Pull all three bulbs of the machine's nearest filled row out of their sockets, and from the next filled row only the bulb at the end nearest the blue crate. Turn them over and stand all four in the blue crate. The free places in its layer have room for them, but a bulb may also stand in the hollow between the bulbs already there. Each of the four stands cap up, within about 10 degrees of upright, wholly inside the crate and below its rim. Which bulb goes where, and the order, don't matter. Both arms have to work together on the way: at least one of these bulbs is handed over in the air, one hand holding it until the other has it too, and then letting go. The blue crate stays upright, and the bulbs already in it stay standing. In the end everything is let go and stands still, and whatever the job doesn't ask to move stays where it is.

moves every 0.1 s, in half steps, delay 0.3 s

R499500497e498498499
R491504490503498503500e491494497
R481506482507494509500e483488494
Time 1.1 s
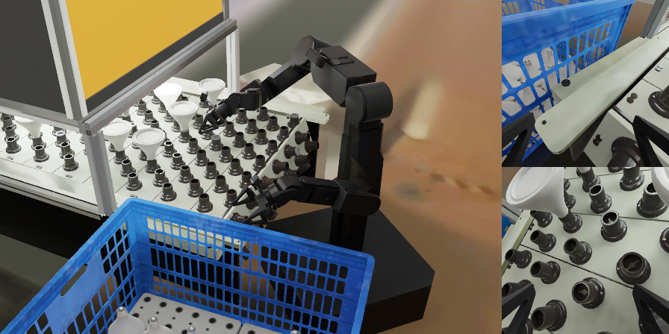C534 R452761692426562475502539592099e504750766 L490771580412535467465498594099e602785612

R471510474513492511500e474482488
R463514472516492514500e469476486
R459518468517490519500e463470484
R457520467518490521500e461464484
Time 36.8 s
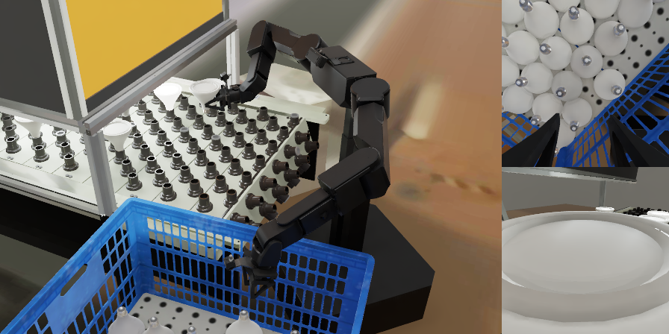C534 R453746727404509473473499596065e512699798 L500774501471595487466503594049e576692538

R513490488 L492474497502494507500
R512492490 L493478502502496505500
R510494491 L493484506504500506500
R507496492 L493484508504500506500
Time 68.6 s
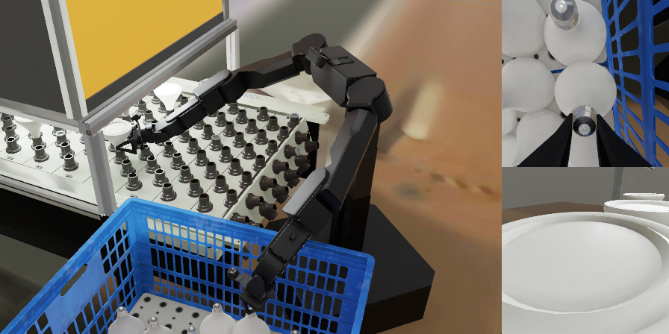C534 R370769686404511476476501597091e474723729 L500819523477597511552503585023e549718552

R500498494500498500488 L507500494
R501500496500500500488 L505502498
R501500496500500500488 L504502499
R501500496500500500494
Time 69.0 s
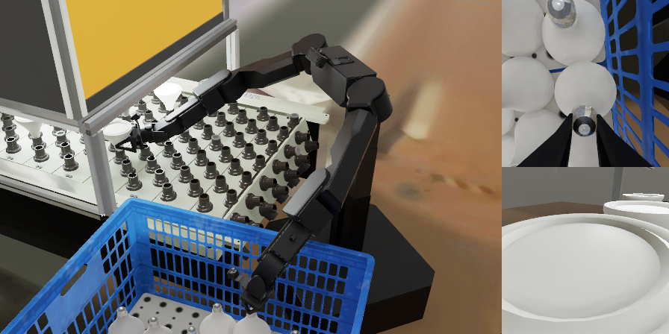C534 R370769686404511476476501597072e474723729 L500819523477597511552503585023e549719552

R501500498500500500494
R501500498500500500494
R501500498500500500504
hold
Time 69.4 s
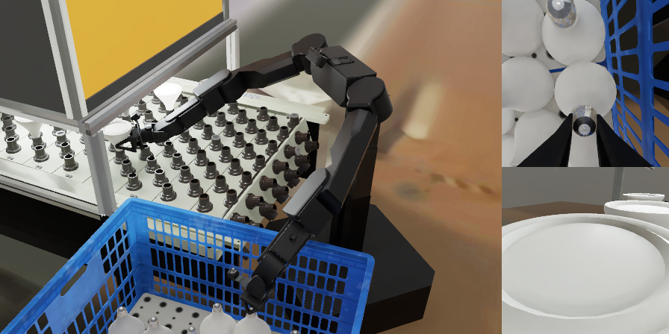C534 R370769686403511476476500597070e474723729 L500819523477597511552502585023e549719552

hold
hold
hold
hold
hold
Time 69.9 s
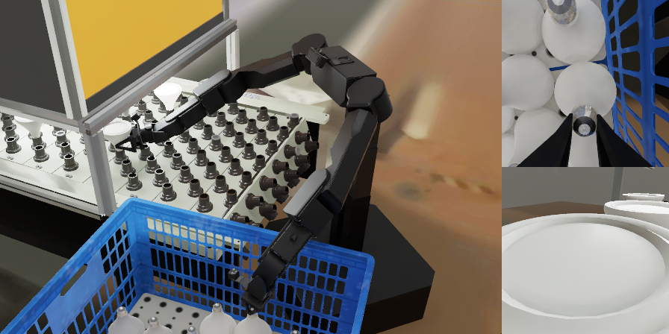C534 R370769686403511476476500597069e474723729 L501819523477597511552503585023e549719552

R500488500500498500506 L499500502500500500527
R501476498 L499500502500500500527
R500466500 L498470499502498501520
R499462504 L497440497501494503500
R499466504 L488418498504492508500
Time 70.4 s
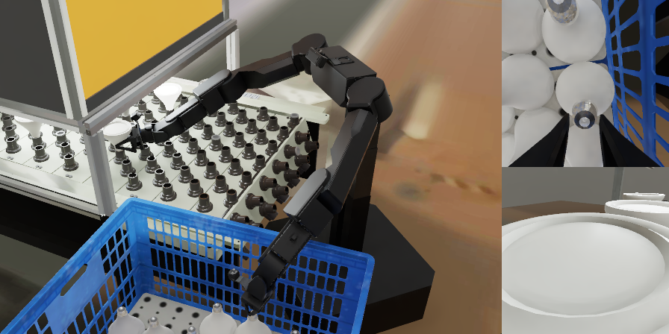C534 R370769686404512476476500597069e474722729 L501820523478597510552503585038e550718551

R502470505 L479412492503484510500
R505470508499500502506 L479424494505474508500
R505474508 L482448504506482507500
R511474510 L484446490504478508500
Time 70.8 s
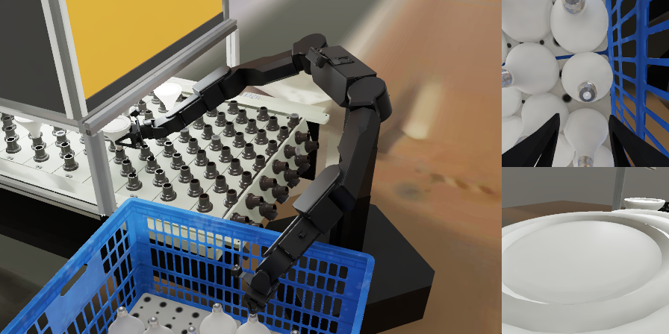C534 R371764685404512476475500597067e474720733 L504810520479597507546503588049e557711546

R519474513 L485440484504470508500
R533472514 L483428477503466510500
R543474516 L484430473503464510500
R555480514 L484436479503466510500
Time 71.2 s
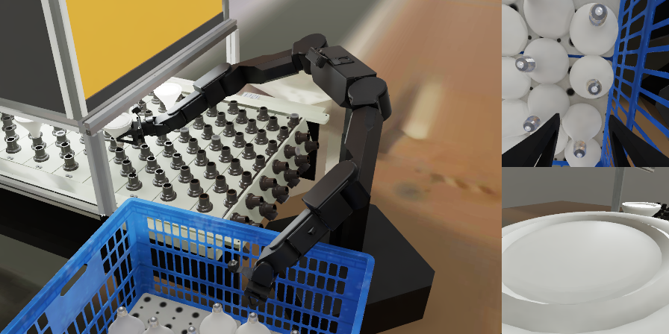C534 R373760686404512476476500597067e474718737 L503801517476597505530503595049e565705542

R560486511 L483436483503468510500
R567492510 L483434481503468510500
R568496512 L484434479503466510500
R566494511 L485438482503468510500
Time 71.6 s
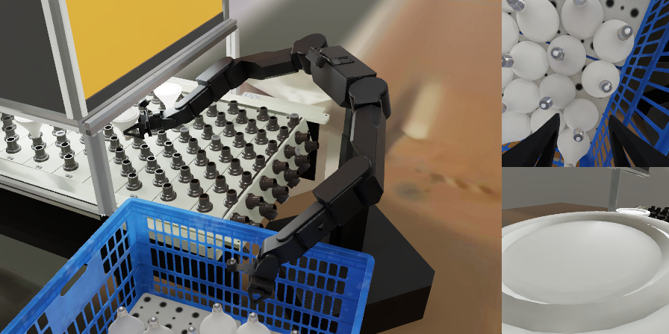C534 R380755689403510477477500597067e476716747 L502790510472596497503504600049e572700539

R557494512 L485446488504474508500
R547496511 L484454492504480508500
R527500508 L485470499502490505500
R522502510 L488474498502492505500
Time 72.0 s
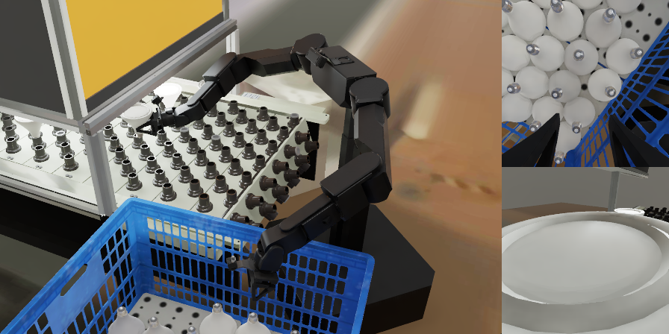C534 R392753691403510476476499597067e479715756 L502779505471595490479503598049e577696538

R520500514 L489474494502488505500
R524502517 L489470494502488505500
R520502514 L489472496502492505500
R517502513 L488476498502492505500
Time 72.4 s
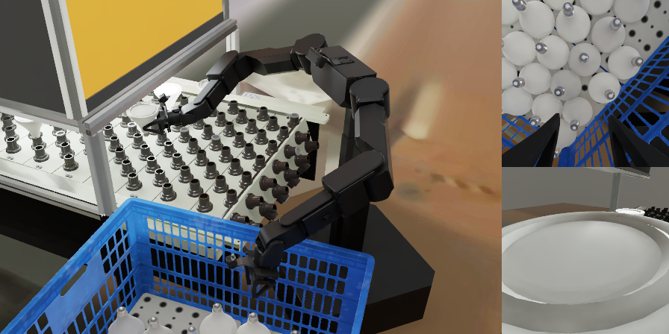C534 R397752691404510475475500597067e480715760 L501775503471595488470503595049e578694537

R517502511 L488476498502492505500
R516502514 L488476498502492505500
R514502514 L490476498502492507500
R509502512 L491482501502496505500
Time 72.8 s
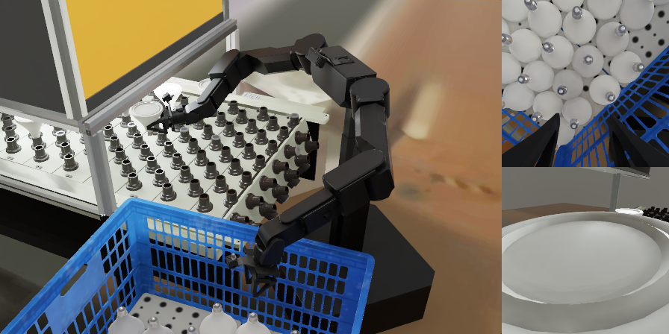C534 R401752692404510475475500597067e482715762 L501773501471595486464503593049e579693537

R504504512 L490486505
R502504511 L488488504
R502506513 L488488504
R502506513 L489488502
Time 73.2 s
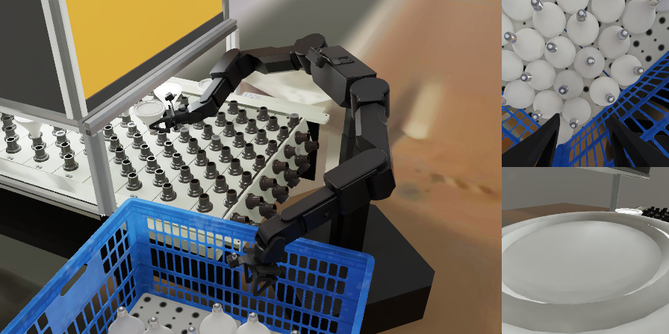C534 R403751692404510474474500597067e482715763 L501771500471594485460502592049e580693537

R500506513 L489488502
R500504511 L491490501
R501500504 L496496501
hold
hold
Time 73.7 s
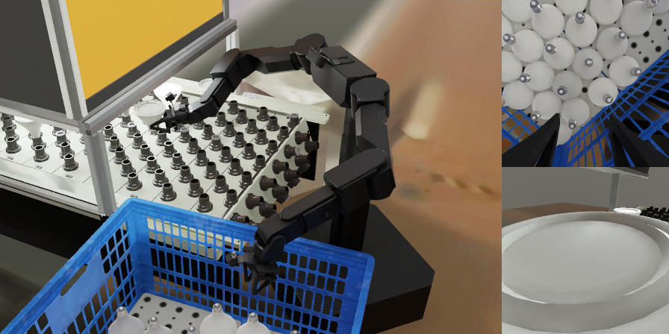C534 R403752694404510475475499597067e483715764 L500770501470594486460501592049e580692537

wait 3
R528494506 L495496496489506496500
R557488512 L493492491476514489500
R556490505 L496494492478512490500
R558486493496494499500 L489502507481516489500
R564480494 L492504504474520484500
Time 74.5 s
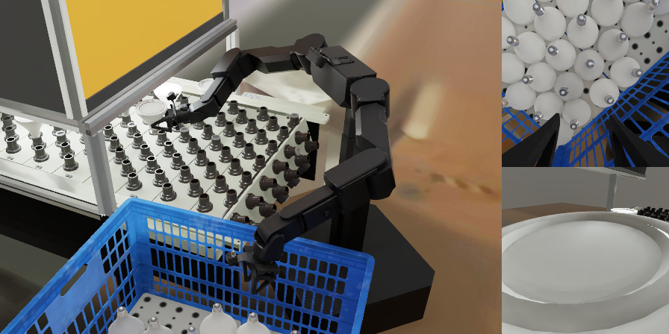C534 R406751696403510477476499597067e483715766 L500768499470594482461506592049e580692537

R555482495 L490500505481514489500
R557482491498494499500 L485496505478514490500
R562474489500494500500 L487494500469518485500
R551480489500492500500 L488498509481516489500
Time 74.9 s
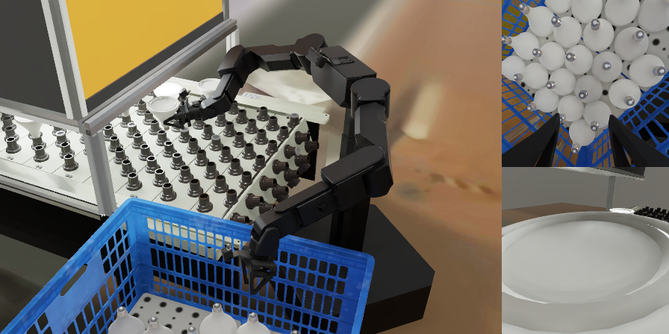C534 R417749697404510476475500597067e487714771 L499766497475592469470522593049e578690538

R540474468498488499500 L482492508478516490500
R531464452500488500500 L484486498468518488500
R522464457499490504500 L485492505480514491500
R508458443496488505500 L481492510480514491500
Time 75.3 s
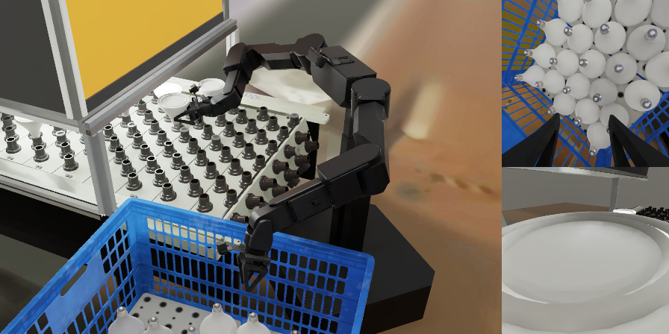C534 R427745696404511473473501596067e488713774 L497764495477587456479539590049e575689538

R500462436499486502500 L480484501470516489500
R497460445499488504500 L483488506479514492500
R492460446499490504500 L479486511481514493500
R487464442499490502500 L480478503471514492500
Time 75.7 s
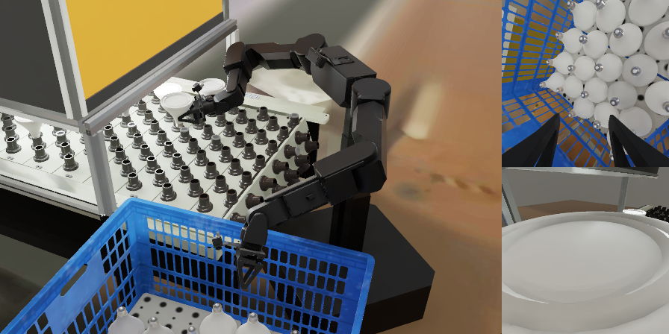C534 R430741689406513468467500595067e486711771 L494760493478579443488556582049e573688539

R486460446498490506500 L480482508477512494500
R484458445501490504500 L473478516475516493500
R480454444501490503500 L471468511465518491500
R479434429500488506500 L465460515464518493500
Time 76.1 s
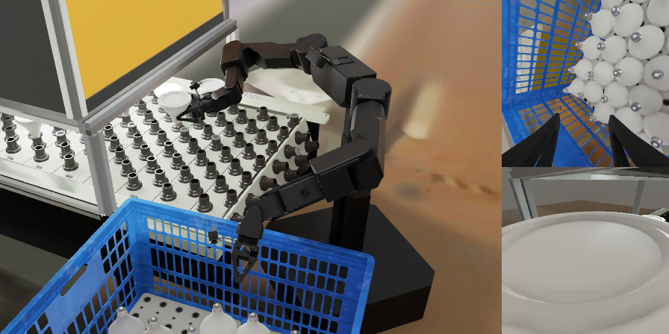C534 R430734679409512460460501591067e482707766 L491755492476570432496569572049e571686540

R485434424501486504500 L460458522464518493500
R487434431501488504500 L461456524463518495500e486504503
R485436435501488504500 L461454526461518496500e490508503
R491436433499488502500 L463454531466516500500
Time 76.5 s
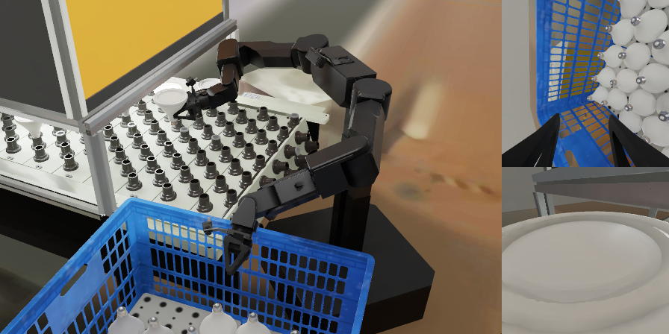C534 R428726667413512452452501588067e478702760 L486746492471553420504584554049e568684541

R492432435499490502500 L463462538465518498500
R496430437499488504500 L458454544464518500500
R498428435501488504500 L462450546463516501500
R499426440499488504500 L461442548463516503500e490506503
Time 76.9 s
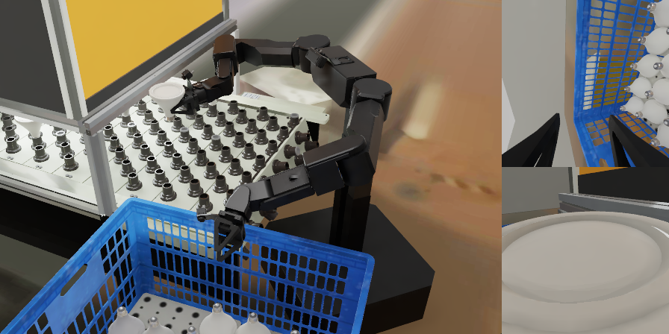C534 R428715655418512444444501583067e475695753 L479733495463529412508596528049e566684541

R501422439499488504500 L464446551463516501500e494510500
R504422442499490504500 L469450555468516507500
R505418440499490504500 L470454559464516506500
R509418440497488503500 L468452569464516506500
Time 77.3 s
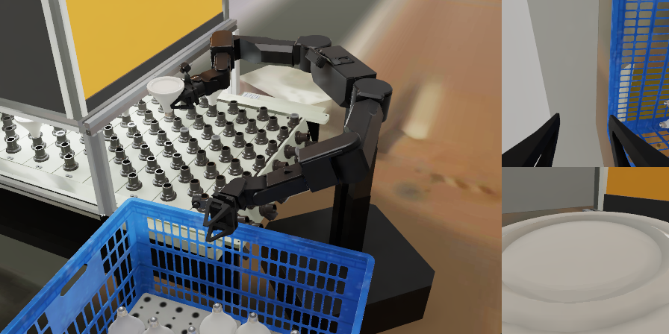C534 R430703643424512436435500576067e473687746 L472720502454502411507600499049e562683543

R510418444497488503500 L469450572464518506500
R513420447497490503500 L475444574463518508500e493506502
R514418445499490504500 L480446573462514510500e496512499
R521418444499488504500 L486454574470514512500
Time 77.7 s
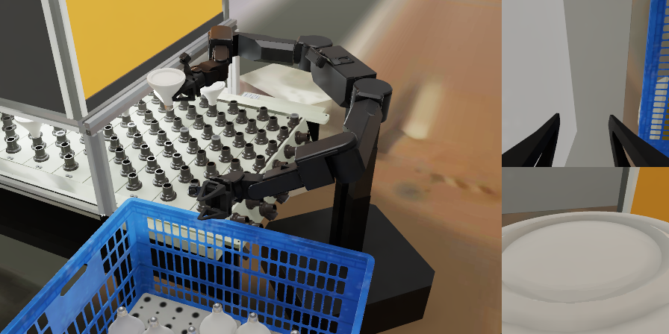C534 R433691632431512429428500570067e473680740 L467709512448477418499597474049e560683543

R520418446497488503500 L486462578469516510500
R522420446497488501500 L489458588466516511500
R523422449497490501500 L492456591465516513500
R530422447497490503500 L494458592465516513500e496512501
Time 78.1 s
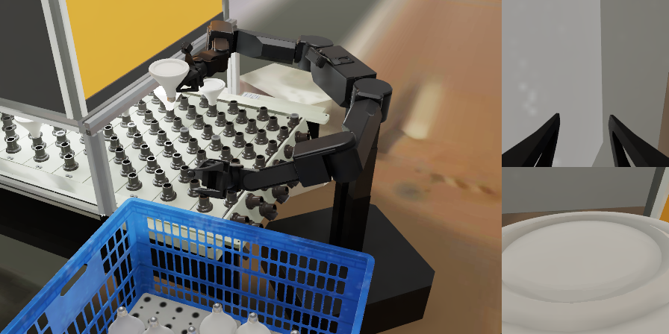C534 R438678622438512422422500562067e473673733 L464695525445452432488586450049e559682544

R534424447497488503500 L499462591465516513500e498518499
R533432450497488501500 L507472579475514516500
R531438456497490501500 L508478577474512514500
R522450468497494501500 L503486567478512507500
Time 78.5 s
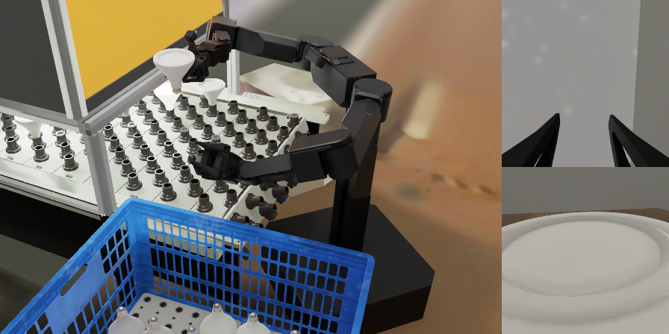C534 R445667612446512417416500555066e474666727 L464684541446430453474567431049e557681545

R528454465499492502500 L506486570478512509500e501522496
R534454459499490502500 L514482573474512514500e504528495
R531454462497492503500 L514488554485510512500
R539460463497490501500 L514496561479510510500
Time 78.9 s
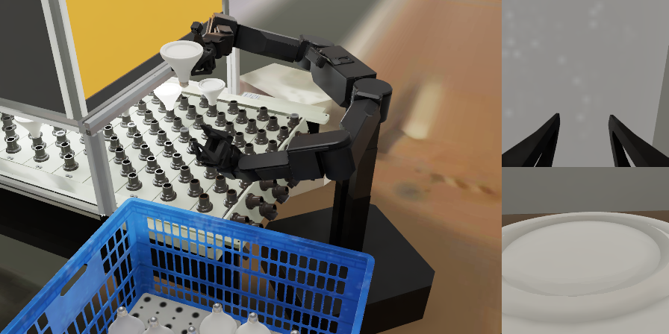C534 R452658604453512413412500548066e476662721 L466678554451418470463551422049e557683545

R543468463498490499500 L521490571476512514500e501524498
R538470465497492501500 L515494565481512510500e501532496
R543470463499490502500 L518496560485510512500
R540472466499490502500 L521498565479510511500
